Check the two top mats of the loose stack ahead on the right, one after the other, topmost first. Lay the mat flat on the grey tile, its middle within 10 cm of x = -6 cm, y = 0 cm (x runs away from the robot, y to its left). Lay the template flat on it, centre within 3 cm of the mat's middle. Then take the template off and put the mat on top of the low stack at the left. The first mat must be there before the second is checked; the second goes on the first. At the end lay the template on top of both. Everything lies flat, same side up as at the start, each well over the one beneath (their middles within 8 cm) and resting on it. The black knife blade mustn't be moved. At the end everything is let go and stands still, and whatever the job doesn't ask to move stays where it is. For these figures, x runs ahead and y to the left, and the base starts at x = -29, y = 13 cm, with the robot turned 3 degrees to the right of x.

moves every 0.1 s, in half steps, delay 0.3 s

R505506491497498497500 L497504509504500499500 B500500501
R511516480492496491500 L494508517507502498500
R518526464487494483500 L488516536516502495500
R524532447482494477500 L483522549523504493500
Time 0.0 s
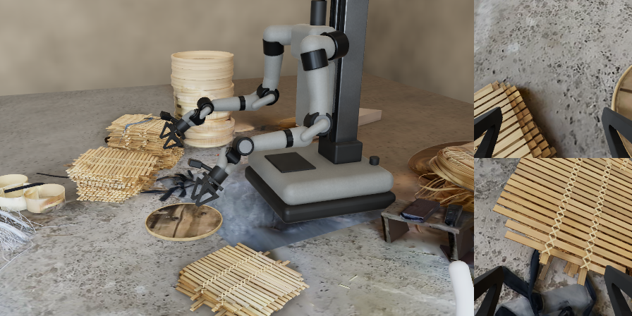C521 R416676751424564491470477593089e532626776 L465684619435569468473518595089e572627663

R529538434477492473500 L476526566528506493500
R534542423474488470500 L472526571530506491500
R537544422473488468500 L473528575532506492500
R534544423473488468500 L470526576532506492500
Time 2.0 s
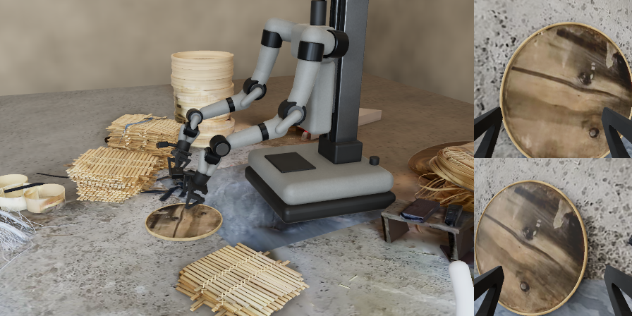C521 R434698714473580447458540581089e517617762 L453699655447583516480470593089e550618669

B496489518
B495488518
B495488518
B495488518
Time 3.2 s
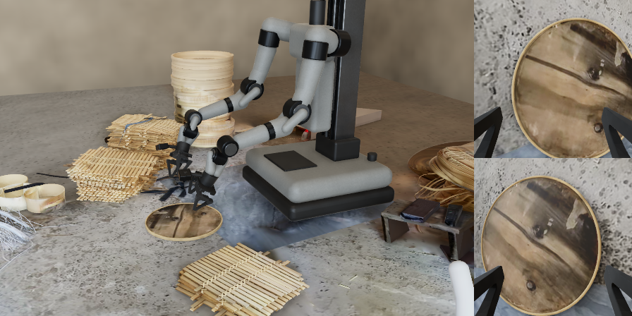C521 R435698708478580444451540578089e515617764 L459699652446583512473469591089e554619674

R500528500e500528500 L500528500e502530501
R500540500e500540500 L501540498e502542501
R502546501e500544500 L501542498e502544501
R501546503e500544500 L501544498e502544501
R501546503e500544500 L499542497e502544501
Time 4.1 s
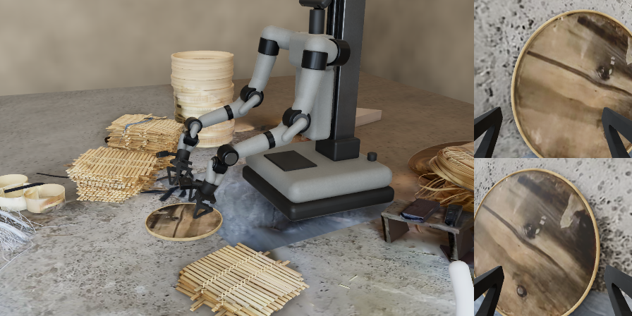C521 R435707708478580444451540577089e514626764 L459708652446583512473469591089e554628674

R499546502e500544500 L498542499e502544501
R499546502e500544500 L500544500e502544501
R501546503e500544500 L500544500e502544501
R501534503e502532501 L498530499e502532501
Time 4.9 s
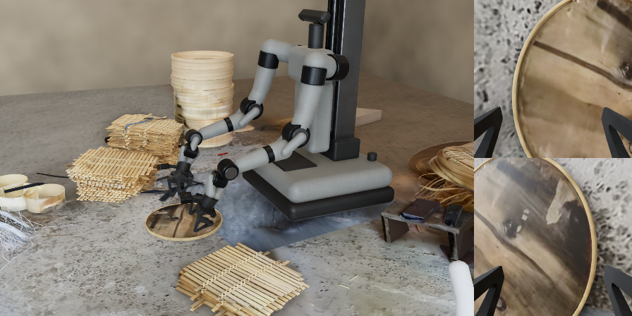C521 R435720708478580444451541577089e514639764 L459721652446583512473469591089e554641674

R499510502e501512503 L496506498e503514499
R501510503e501510503 L499506497e503510499
R500508500e501512503 L500508500e503512499
R500508500e501514503 L498508499e504514500
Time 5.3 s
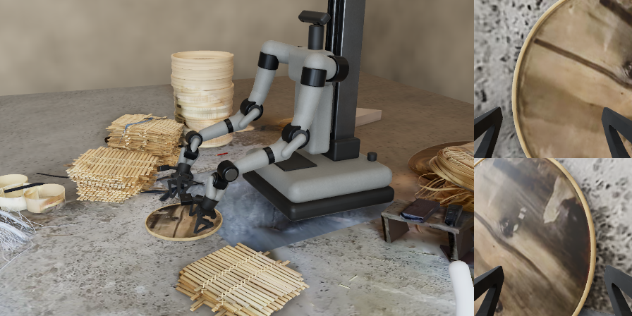C521 R435722708478580444451541577089e514640764 L459723652446583512472469591089e554642674

R499510502e501512503 L497506497e503514499
R501508503e502510501 L499506497e503510499
R499508502e501510503 L501508498e503512499
R501510503e501512503 L500508500e504514500
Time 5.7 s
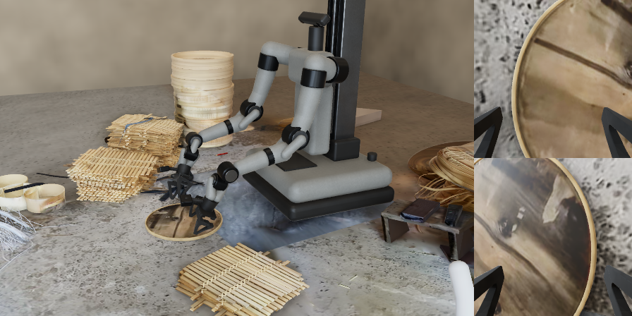C521 R435723708478580444451541577089e514641763 L459724652446583512473469591089e554643674

R500510504e502512501 L499508497e503512499
R499508506e502510501 L499506497e503510499
R499508502e500510500 L501506498e503510499
R499508502e499510502 L500508500e504514500
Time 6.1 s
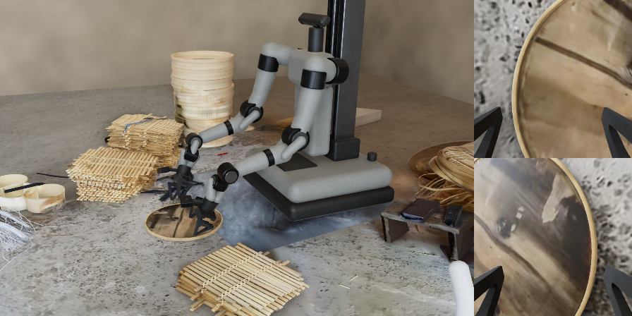C521 R435724708478579443452541577089e514642763 L459724652446583512473469591089e554644674

R501510503e501512503 L499508497e503512499
R501510503e502510501 L499508497e503510499
R501508503e501510503 L501506498e503510499
R501506503e502508501 L499504497e503508499
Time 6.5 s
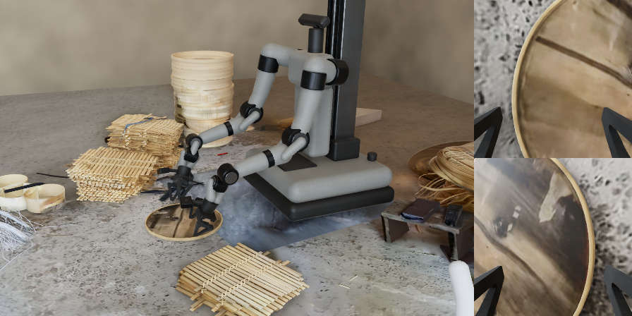C521 R435725708478580444451541577089e514643763 L459725652446583512473469591089e554645674

R500504504e502504501 Le503506499
R500502504e500502500 Le503504499
R500504504e500502500 Le504504500
R498504504
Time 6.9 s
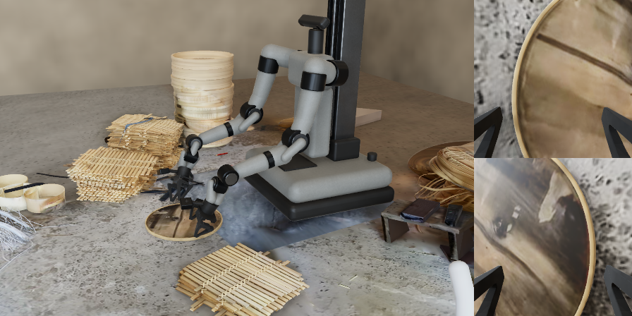C521 R435725708478579443451541577089e514644763 L459726652446583512472469591089e554646674

R501504503
hold
R501504503
hold
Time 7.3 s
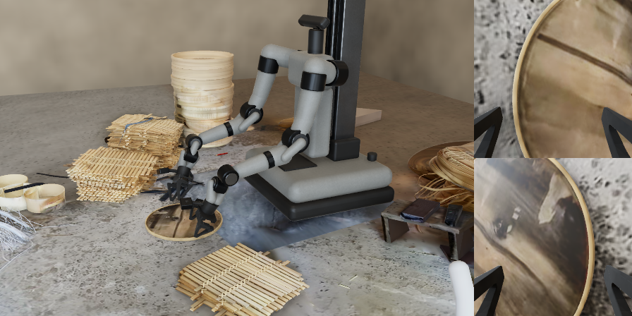C521 R435725708477579444451541577089e514644764 L459726652446583512472469591089e554646674

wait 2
R500504500 L501504498
R500506500 L501504498
R500506500 L502506501
R501504498 L500504500
R501516498 L500516500
R501520498 L501520498
R504516495 L501516503
R498504490 L494506504
R495502491 L492506503
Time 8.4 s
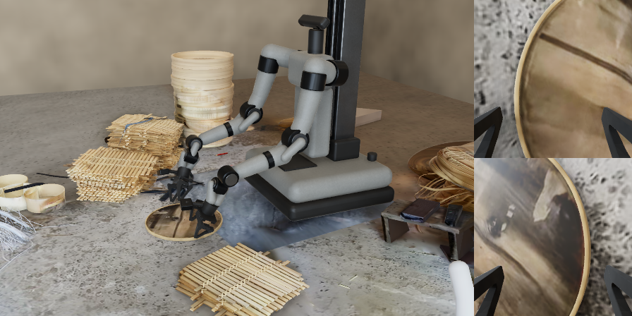C521 R435727709477580445451540578089e514643763 L460728652446584511472470591089e554645674

R499504493 L497508503
R501508492 L498510504
R501510492 L497510503
R501500492 L497510503
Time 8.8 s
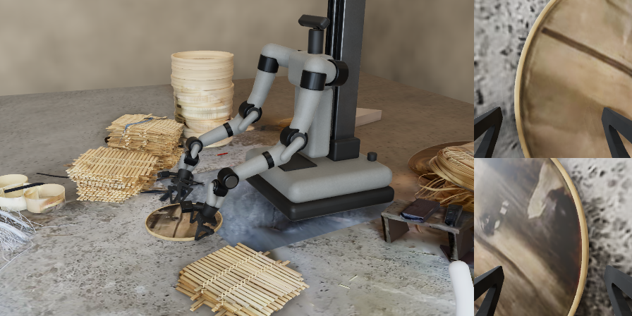C521 R435729709478580445451540578089e513642762 L460730652447584511472470591089e552644674

R501510492e493494491 L498510504
R507514494 L498510506
R501506492 L503520503
R503508493 L502514505
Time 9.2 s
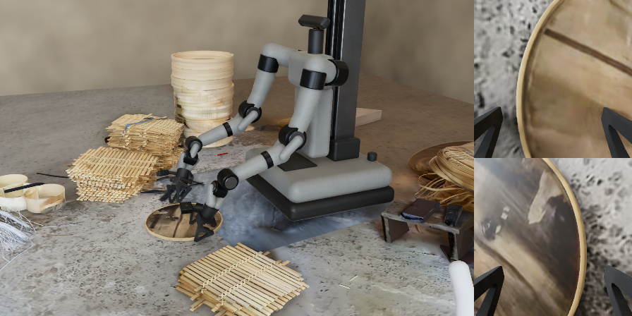C521 R434728709477580445451539578089e512642762 L459730651446583511472470591089e551643673

R503506493 L503510508
R503508493 L504508506
R503508493 L504506506
R504508491 L503508508
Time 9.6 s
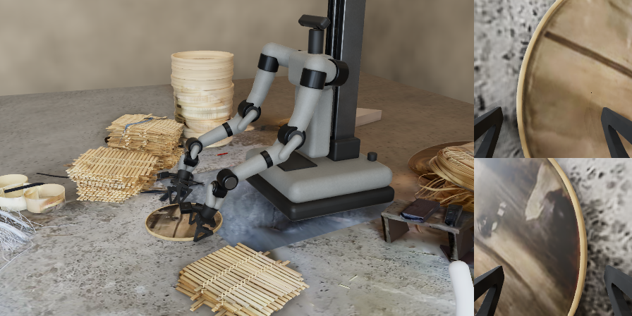C521 R435730709477580445451539578089e512641761 L459731651446583510472470591088e550642673

R508508492 L504508506
R508508492 L504508506
R509506493 L504510506
R509508493 L501510507
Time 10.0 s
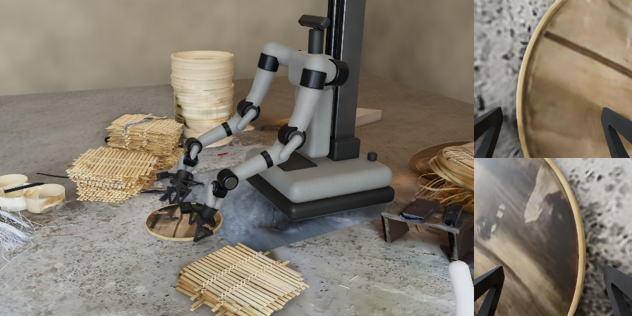C521 R434730709477580445451539578088e511640760 L459731651446583510472470591088e551642673

R511510496 L504506506
R500500500500500500500 L500500500
L500500500
R501504503
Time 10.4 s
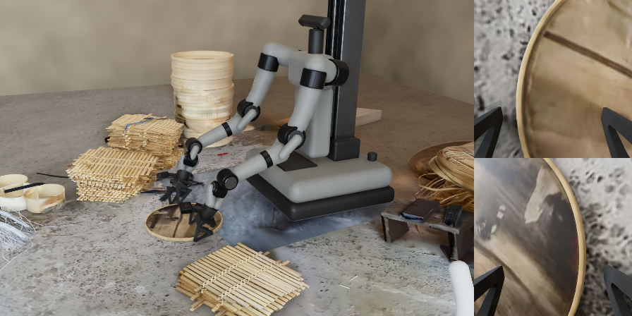C521 R434730709476580445451539578088e511640760 L459731651446583511472470591088e550642673

R501504503
hold
hold
hold
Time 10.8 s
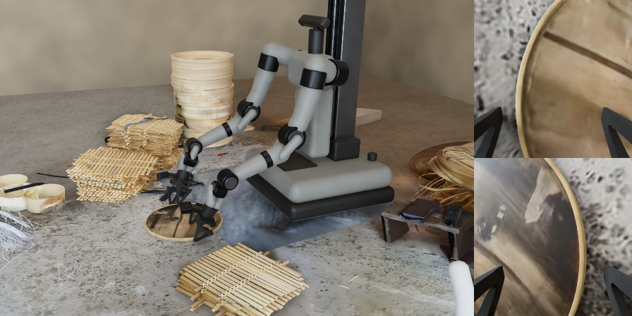C521 R434730709476580445451539578088e511640760 L459731651446583511472470591088e551642673

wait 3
R503500497 L501502503
R507498494 L501500507
R512500488 L500498511
R513502486499500497500 L498500514499498502500
R512502481 L497504516
R510500478 L494502519
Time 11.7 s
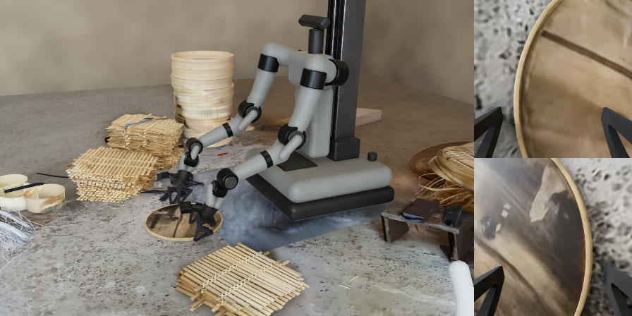C521 R435729708477580444451540578088e512641761 L459730652446583512473469591088e551643674

R514500469 L487498525
R515498465 L485498530
R518496460 L481496538
R522494449 L477494547
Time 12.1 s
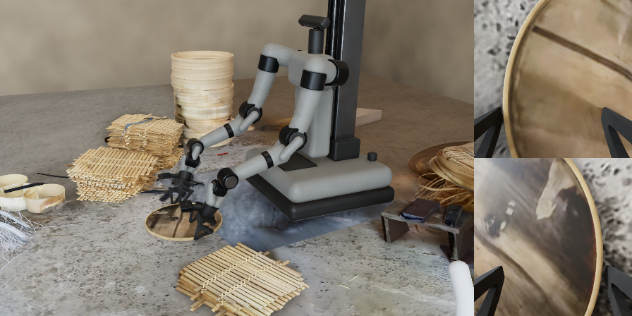C521 R436730706477580445452539578088e513642760 L459730654446583511472470591089e552644675

R523494447494496499500 L477492549
R524492445490496498500 L475492552505504504500
R523490447489494495500 L476490551507504505500
R521488446489494495500 L474488550508506506500
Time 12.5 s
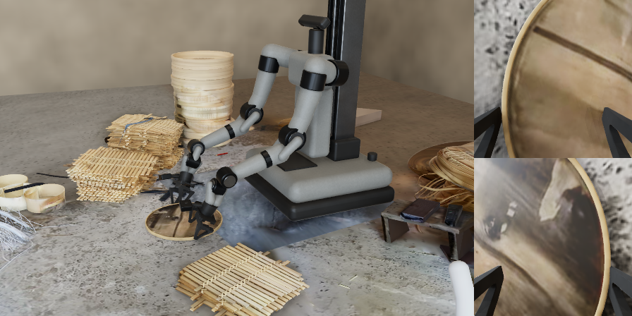C521 R437730705475582449453536581090e514643759 L458731655447584507469473591090e551644677

R521468446489494495500 L474468550508506506500
R519448445488494497500 L474448550508506506500
R513440445484496497500 L470442548509504508500
R514444447484496497500 L471448551511506509500
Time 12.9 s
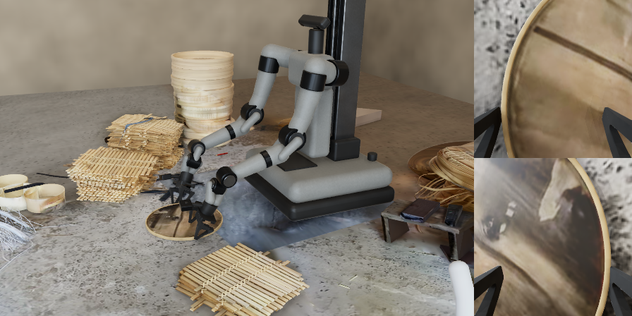C521 R438730706475583450453534581090e515644759 L459730655448585505468475591090e552645677

R517462446486494498500 L478470551510506507500
R518476444486494498500 L478484551510506507500
R517482446486494496500 L478490551510506507500
R515480445486494496500 L476488551510506507500
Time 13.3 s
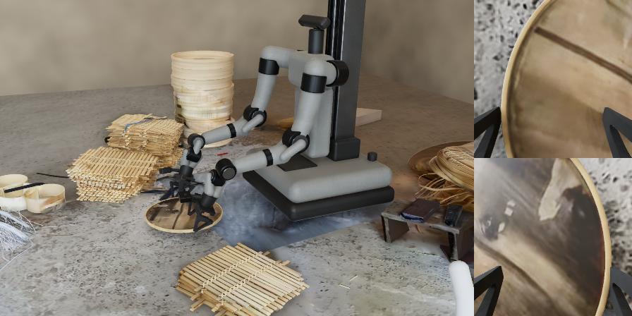C521 R438723706474583451453534582090e518647761 L458722655447585505468475592091e555647678

R515480445486494498500 L474486550510506507500
R517482446486494498500 L474486550510506507500
R513480445486494498500 L474486550509506508500
R513478445484494497500 L474486550510506507500
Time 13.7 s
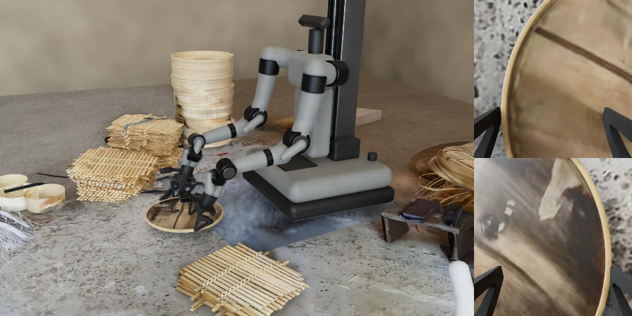C521 R438723706475584451453534582090e519647762 L459722655448585505468475591091e555648678

R515480445485494495500 L474486550510506507500
R515480445485494495500 L474486550510506507500
R528482440484492497500 L489486545510506507500
R543482436484492497500 L503488543509504508500
R569480426486490498500 L536492533510502507500
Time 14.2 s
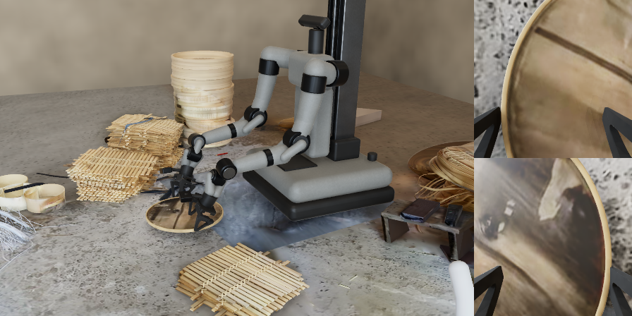C521 R438723706475584451453534582090e519647762 L459723655448585505468475591091e556648678

R594488423487488494500 L563500530511500505500
R620490415483486493500 L588504523511500505500
R632488411483486493500 L602504520513498506500
R639486410483486493500 L610504517513498506500
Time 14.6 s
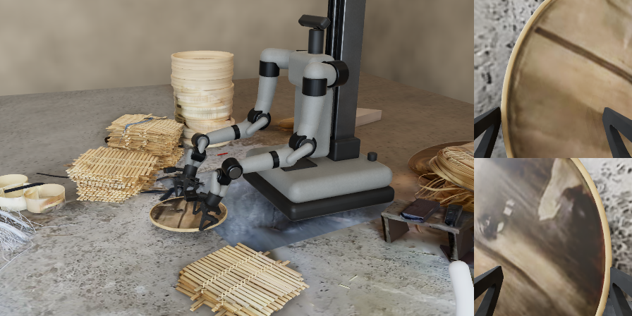C521 R444722703474583451451532581090e524651763 L465721653447585503467476591091e564652678

R639486410483486493500 L609504519513498506500
R637486416483486493500 L604504521512500507500
R634486417485486494500 L601504524512500507500
R614500428485488494500 L576516531514502508500
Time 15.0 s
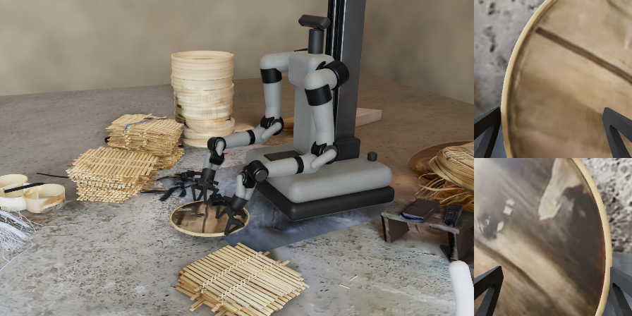C521 R465723695478584450447533578090e539658765 L489722646447585499461476589091e585659680

R596512435485490494500 L552528536516506509500
R567512446485494495500 L516524544515508511500
R553508449485494494500 L499520543515506511500
R539500456487494494500 L482510547515506511500
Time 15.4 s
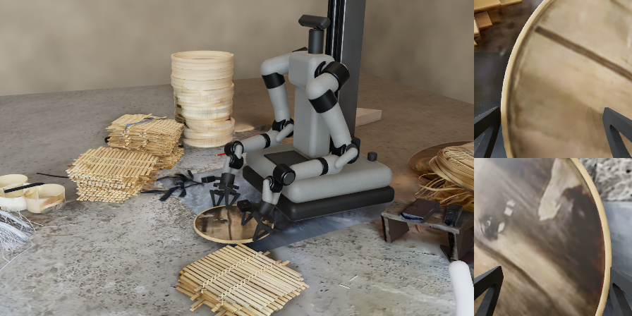C521 R485725688481584448443533575090e550661766 L512726641449586496456478587091e603660683

R532492457487494494500e516502483 L476500544513508510500
R519488471485494494500e512502492 L479492528512508512500
R509488484484494493500 L485492513512506512500
R496488498487496494500 L495492498510504511500
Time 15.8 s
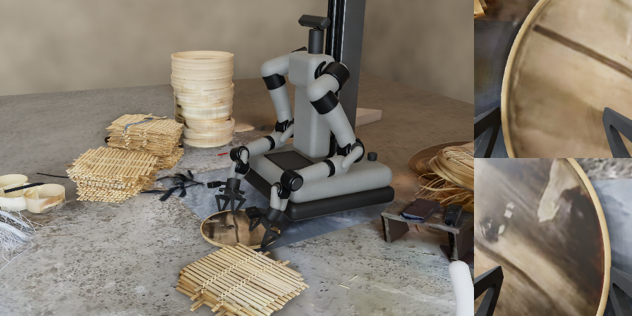C521 R490730687481584449442533575090e553661766 L518730640449586497456477587091e608659683

R487494514491498496500 L505494485506504507500
R481474518 L504472476
R479450519 L503450473
R453420512500502504500 L473420477
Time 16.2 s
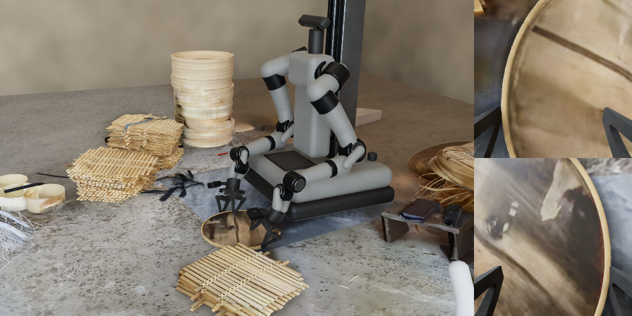C521 R491729687484581444442539572090e554662767 L519730640446584503459470586090e609658681

R437410509502506505500 L444406488498502504500
R406418509500514509500 L402414490497502507500
R388430506498518510500 L379432493494500508500
R384442510500518509500 L370444497495500507500
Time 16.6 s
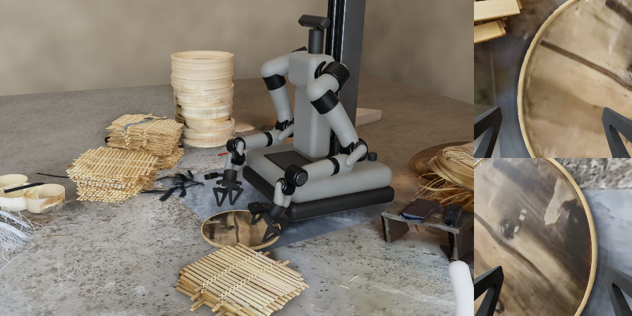C521 R487719691486581443443540572090e553661768 L518720636446584505460469586090e607657678

R387448509501518507500 L374444493495500507500
R387446509501518507500 L374444488495500507500
R387444509503518508500 L374444493496500505500
R387444509503518508500 L373444495496500505500
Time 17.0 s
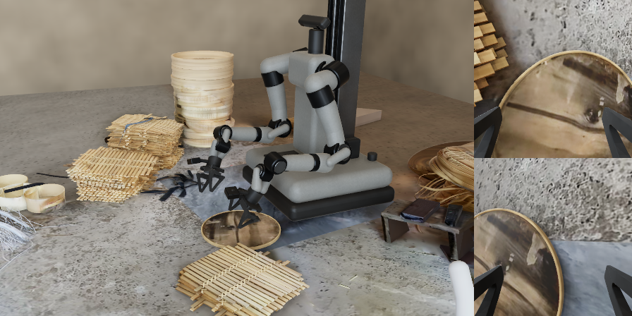C521 R466707694475580446449537578090e544659762 L495707636442582505462468587090e591657674

R387444509502516510500 L373442495495500507500
R397450510502514510500 L384446495493500506500
R409454508501514507500 L398450494493500506500
R435466504502510505500 L426462494496500505500
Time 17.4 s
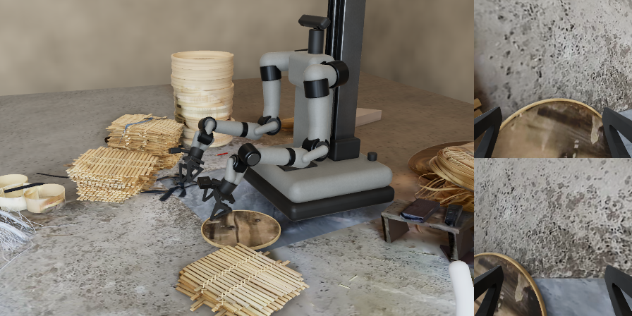C521 R445698696465580451458534585090e532654755 L472698636441580505464468587090e571652670

R452472501502508505500 L448472495
R474484500 L472486494
R488494501 L488496497
R496498500 L497500497
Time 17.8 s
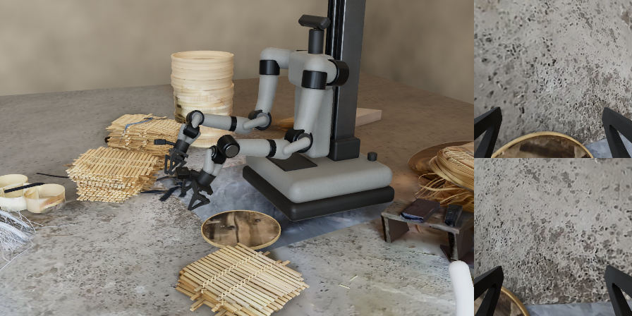C521 R430691698459579455464531588090e523648750 L455690635439579505465468588090e556644668

R495498502 L498500495
R496498500 L497498497
R496498500
R496498500
hold
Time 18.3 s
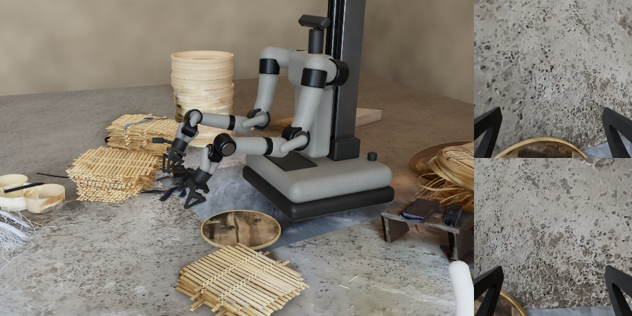C521 R428690698458579456465531588090e521646749 L452689635438579504466468588090e554642668

hold
hold
hold
hold
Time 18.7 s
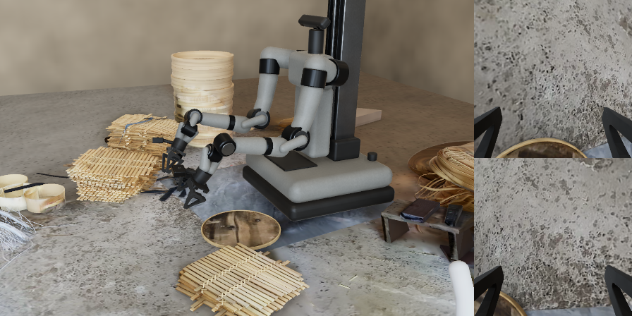C521 R428689698458579456465531589090e521646750 L452689635438579504465469588090e553642668

B499495497
B499490495
B498485494
B498482493
B498481493
B497481493
B497481493
B497481493
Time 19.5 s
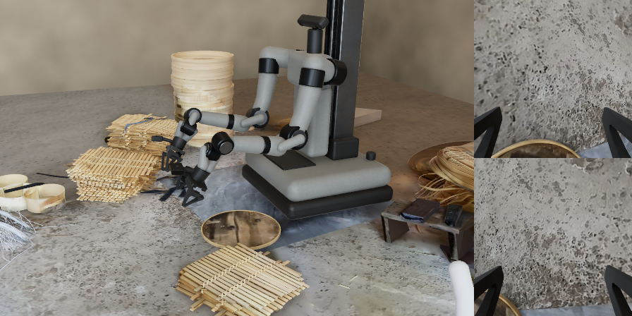C521 R426689703457579457466531589090e520646753 L450689640438579504466469589090e552642672

B497481493
B497481493
B497481493
B497481493
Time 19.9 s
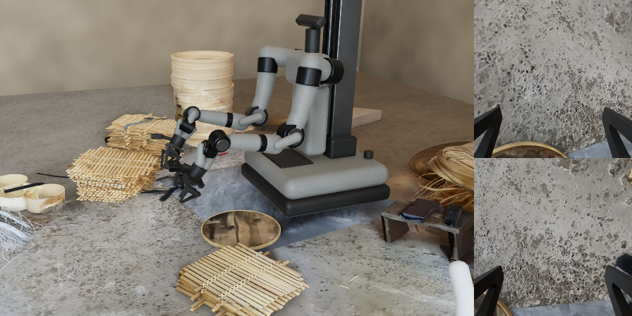C521 R424689711456579457468531590090e519646759 L447689647439579505468469589090e549642677

B497481493
B497481493
B496481493
B496481493
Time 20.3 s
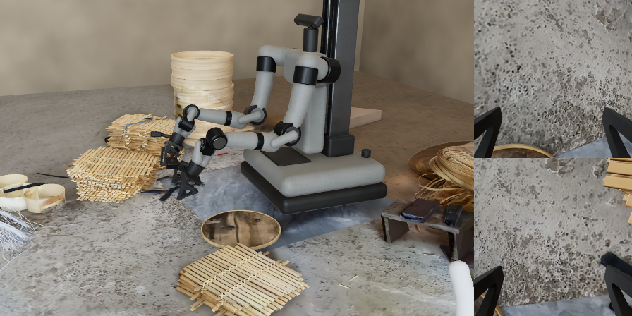C521 R422689718456579458469531590090e518646765 L444689653439579506469469590090e547642682

B496481492
B497481492
B497481493
B500482491
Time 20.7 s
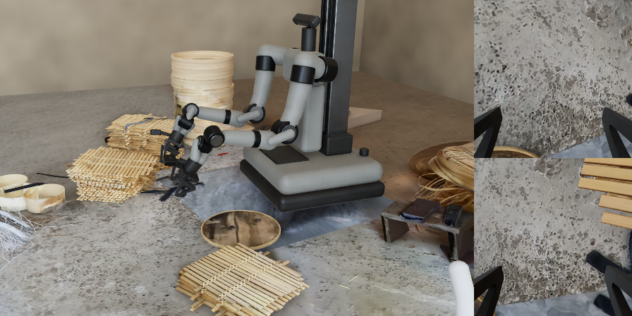C521 R420689725455579459471531591090e517646770 L442689660439579507470469590090e545642688

B503482490
B506483489
B508483488
B509483488
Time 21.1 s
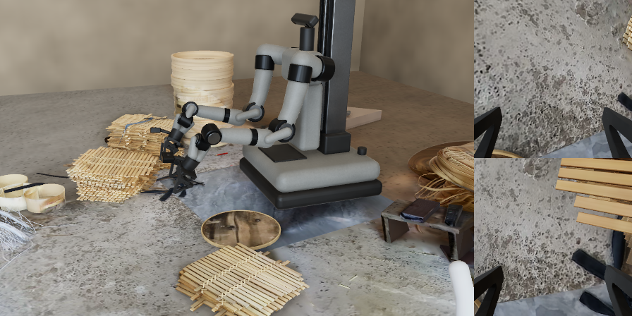C521 R419689732454579459472531591090e516646776 L439689668439579508472469591090e542642693

B510483488
B510483489
B510483489
B510483489
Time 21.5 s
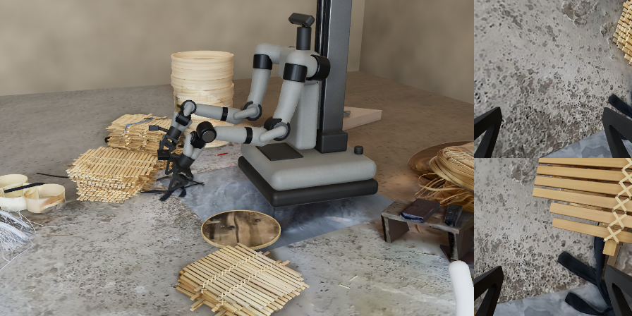C521 R415689740453579461474531592090e513646781 L433689675439579510474469591090e537642698

B510483488
B510483488
B511483488
B511483488
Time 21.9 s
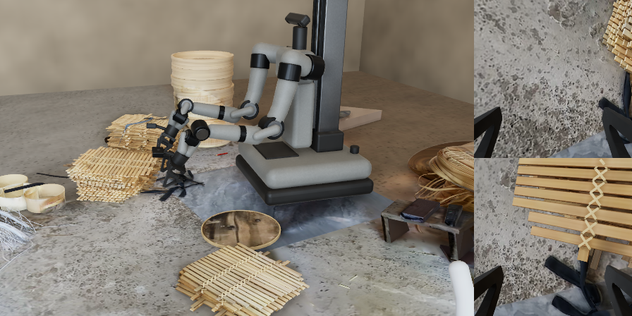C521 R411689747452579462477531592090e510646786 L428689682439579511476469592090e532642702

B511483488
B513486488
B514489488
B516492489
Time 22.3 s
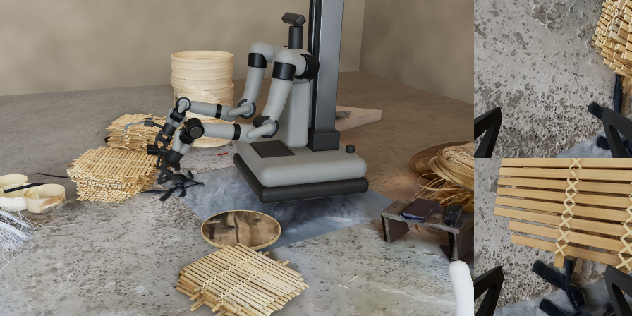C521 R407689755451579463479531593090e507646791 L422689689440579513479469593090e527642706

B517494489
B518494489
B518494489
B519494488
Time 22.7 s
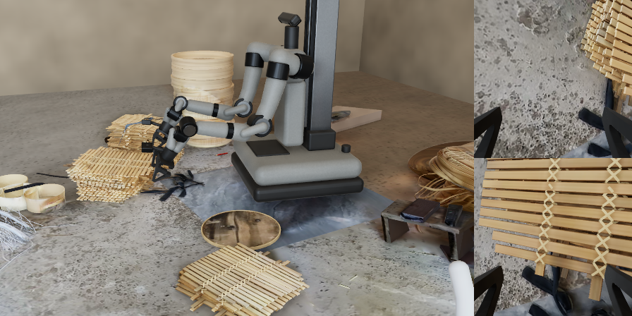C521 R402689761451579464481531593090e503646795 L415689695440579514481469593090e521642710

B519494489
B519494489
B518494489
B518494488
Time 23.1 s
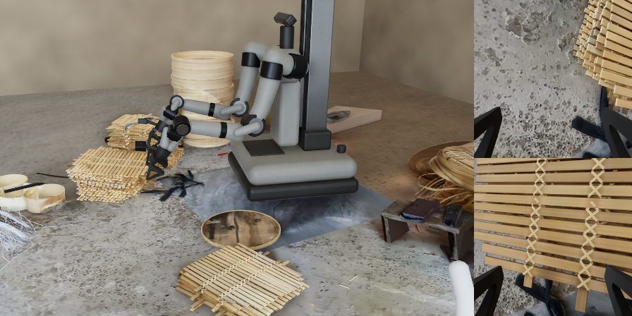C521 R397689765450579465484531594090e499646797 L409689698440579516483469594090e515642711

B518494488
B518494488
B518494489
B518494489
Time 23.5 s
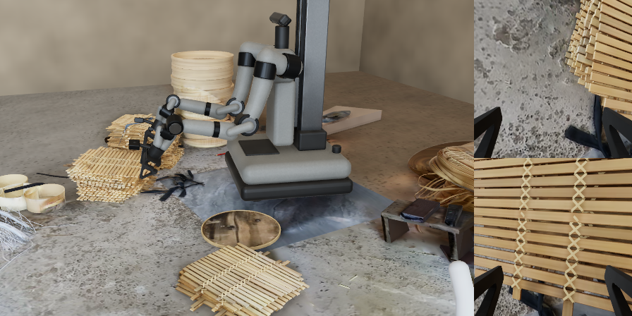C521 R392689770449579467486531594090e494646798 L402689702441579517486469594090e508642712

B518494489
B519494489
B519494488
B519494488
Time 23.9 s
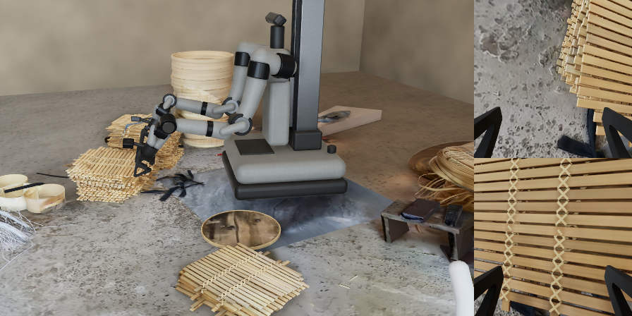C521 R386689775448579468488531595090e490646801 L395689707441579519488469594090e501642714

B518494489
B518494489
B518494489
B518494488
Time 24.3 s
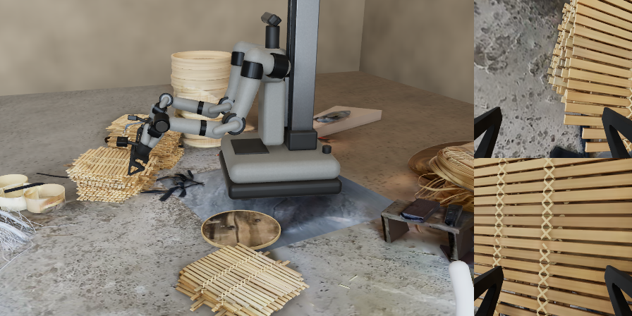C521 R382689779447579469491531595090e486646803 L389689711442579520490469595090e495642716

B519494488
B519494489
B519494489
B518494489
